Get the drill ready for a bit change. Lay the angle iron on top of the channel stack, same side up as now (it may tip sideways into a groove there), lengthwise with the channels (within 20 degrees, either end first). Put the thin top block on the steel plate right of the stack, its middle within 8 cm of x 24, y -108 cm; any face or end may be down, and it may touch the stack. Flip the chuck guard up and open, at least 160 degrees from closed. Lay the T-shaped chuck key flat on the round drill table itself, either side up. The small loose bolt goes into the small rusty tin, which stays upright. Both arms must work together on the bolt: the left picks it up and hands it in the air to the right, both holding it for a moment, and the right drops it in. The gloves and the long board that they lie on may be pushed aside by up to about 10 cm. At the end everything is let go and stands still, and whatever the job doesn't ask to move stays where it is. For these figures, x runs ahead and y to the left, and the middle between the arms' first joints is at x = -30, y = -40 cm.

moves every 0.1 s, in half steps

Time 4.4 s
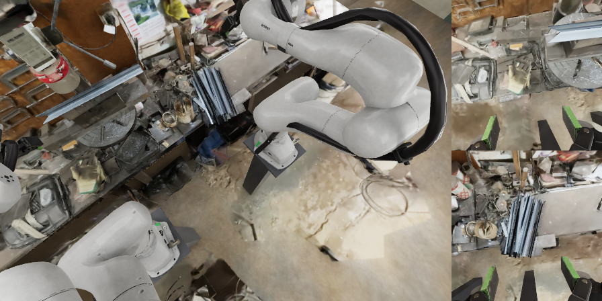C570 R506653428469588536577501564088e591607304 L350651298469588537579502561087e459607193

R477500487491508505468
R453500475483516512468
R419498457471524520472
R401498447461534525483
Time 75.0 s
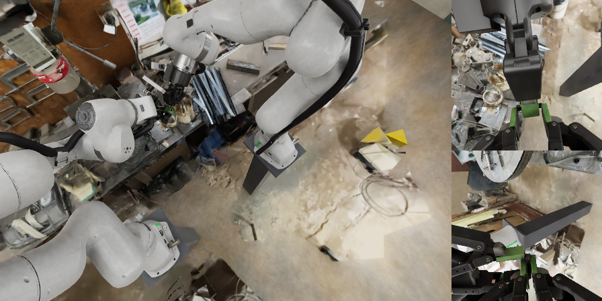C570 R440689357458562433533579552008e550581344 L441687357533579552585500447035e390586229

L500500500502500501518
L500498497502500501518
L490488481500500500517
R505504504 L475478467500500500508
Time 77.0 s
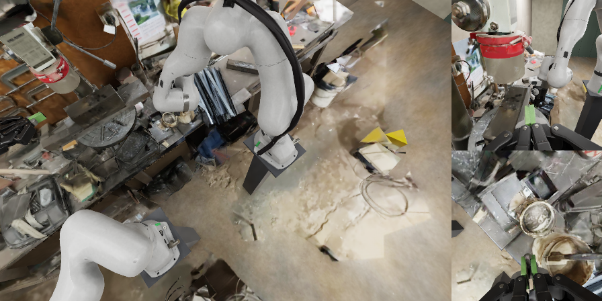C570 R429757396469595503488493599007e501605376 L357644332562518576578487439000e366660176

R435582522516486493493 L429470615512504482500e401454595
R440580523512494492493 L437476606509500486500
R451562519509498492493 L455486567506500489500
R460550511506502492493 L467494550508500491500
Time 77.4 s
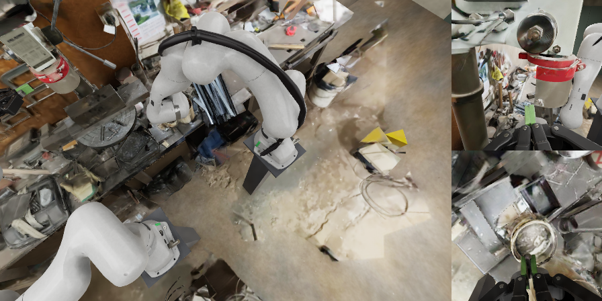C570 R417771399474596510483485597007e486619367 L346639352564508576576483438000e351654193

R484526510502502494493 L484498523504500495500e489482520
R492506506 L493498505e502472504
R505498504 L499502494
R505500504 L498502493
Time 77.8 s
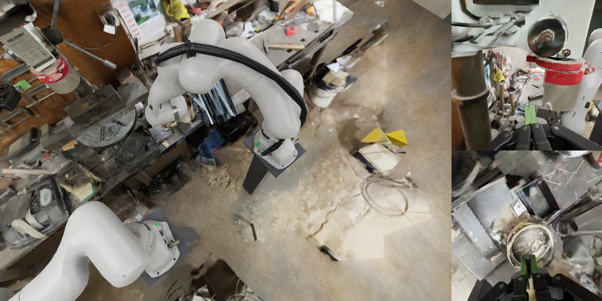C570 R416773400476596511483485597007e483621363 L345639354564508576576483438000e350651195

L500504497
hold
hold
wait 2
R493516505
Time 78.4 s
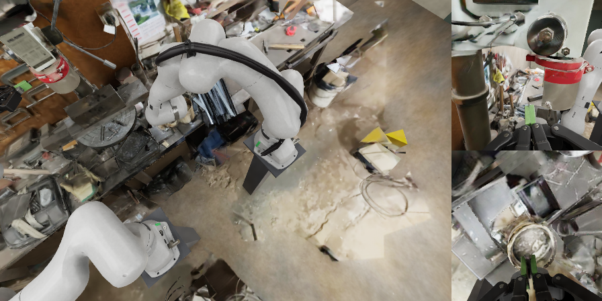C570 R416774400476596511483485597007e483622364 L345639353564507576576483437000e350652195

R488530508
R481540513
R481536513
R486518507500500503515
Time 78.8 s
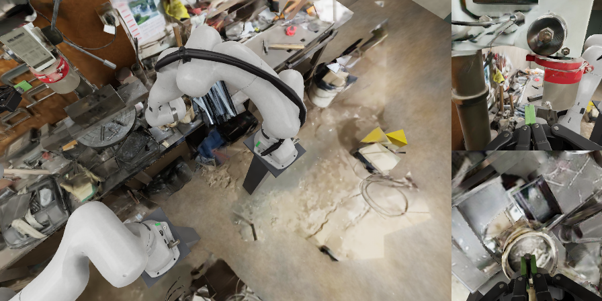C570 R413780402476597511483485597007e480628365 L345639353564507576576483437000e350652195

R495508503502500501515
R499500502500500500514
R500500500500498500505
hold
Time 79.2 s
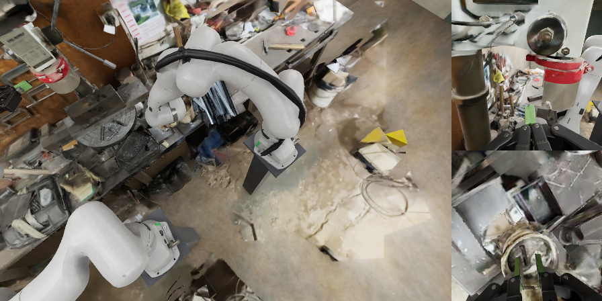C570 R413781403476596511483485597022e479629365 L345639353564507576576483437000e350652195

hold
hold
hold
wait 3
R504480498 L516500515
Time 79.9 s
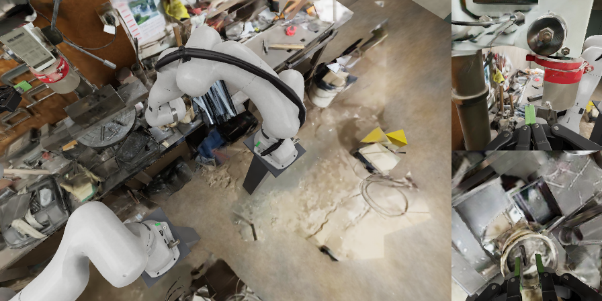C570 R413781403476596511482485597022e480629366 L345639353564507576576483437000e350652195

R509460495 L532500534
R523430491 L545500552
R534418487497502500500 L546500558e486466535
R563416487493502505500 L541508539e495466519
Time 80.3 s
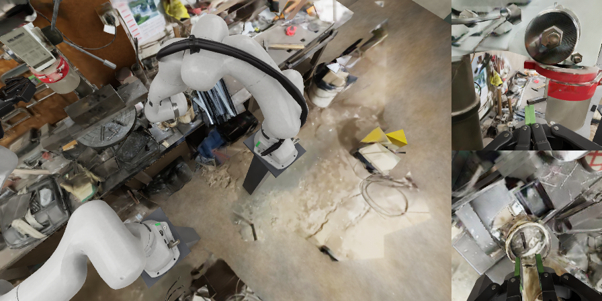C570 R416769401475596511483485597022e485618363 L353639362565506576575483437000e347650200

R584418486491502508500 L536516519
R599418499490504510523 L531532487
R598416500487506510523e623424577 L528544469
R590412507489510507520e621420519 L539550449
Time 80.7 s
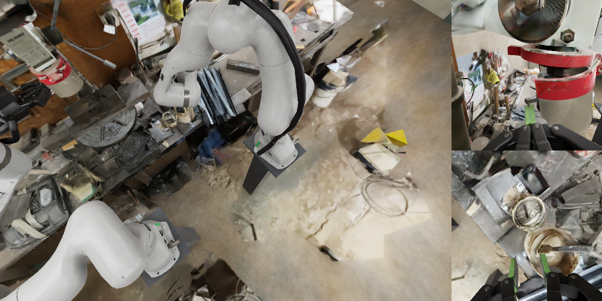C570 R437749401469595504489492599040e509598375 L361647360565507576576483437000e350649196

R591406518490512502510e618418460 L548548441e542500436
R582406520490512500500 L557534433e553492429
R563418518490512500500 L561522429
R547448518494510498500 L560502427
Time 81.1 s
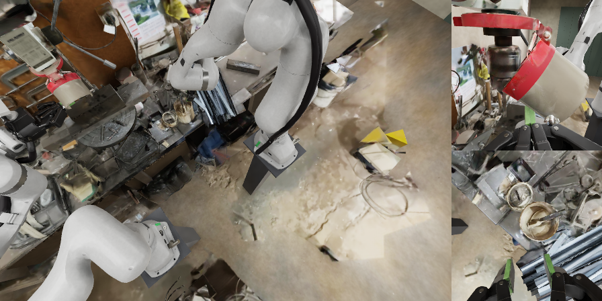C570 R452731406468595501498498600046e529585364 L373653346565507576576483437000e360650182

R537464515494508498500 L560486430
R516482505 L556464435e579486438
R504494501 L552454437e582480443
L543436447
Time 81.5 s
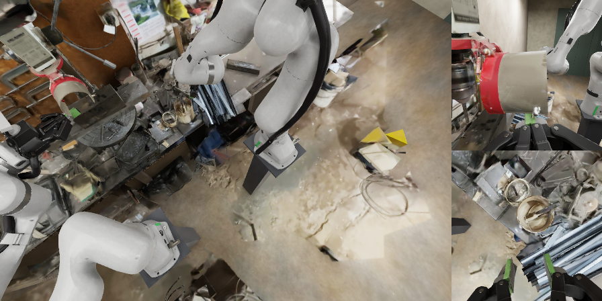C570 R456727407469595500501500600046e535583359 L383647334565506576576483437000e374649171

L537428455
L527414470
L518410481e529472493
L504408498e509450508
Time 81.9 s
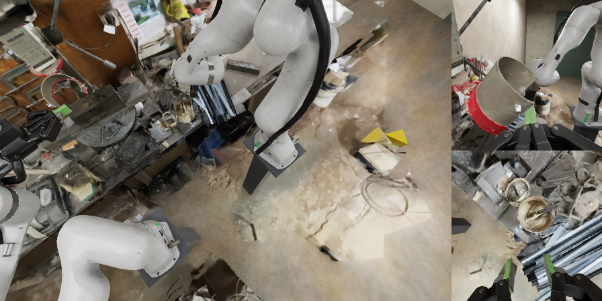C570 R456728407469595500501500600046e534583359 L389628326565506576576483437000e383648166

L492408509
L485424516
L485438519
L493472512e491470514
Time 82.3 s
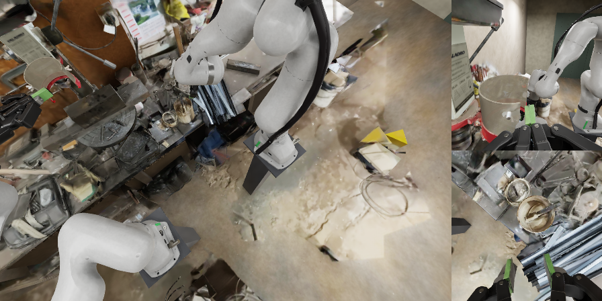C570 R456728407469595500501500600046e534583359 L387614329565506576576483437000e380641169

L498492506e507478504
L500504500
hold
hold
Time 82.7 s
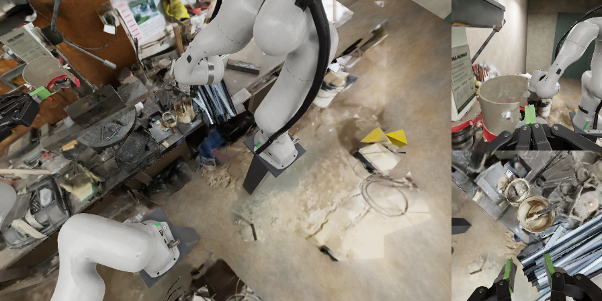C570 R456728407469595500501500600046e534583359 L387614329564507576576483437000e382639169

hold
L489506488
L478514474
L454522449500500500540
L438526434500500500540
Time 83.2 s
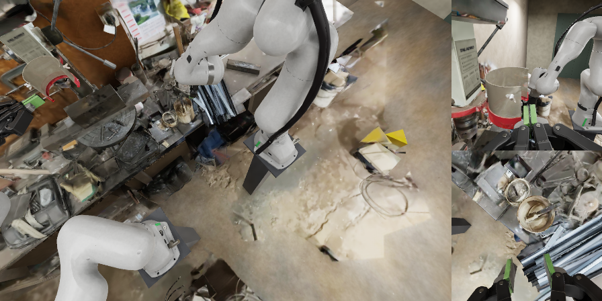C570 R456728407469595500501500600046e534583359 L380616322564506577576483438008e386641166

L431522430500502500540e548500480
L432520434499502502533e541490487
L448516453499500502524
L463512467499500502515
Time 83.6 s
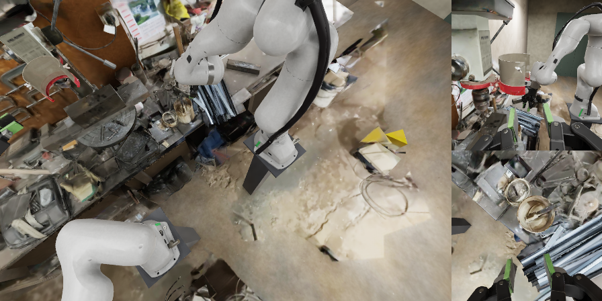C570 R456728407469595500501500600046e534583359 L368619310564506576576483437042e393641163

L485510487500500500506
L494504495e503492503
Le503490503
hold
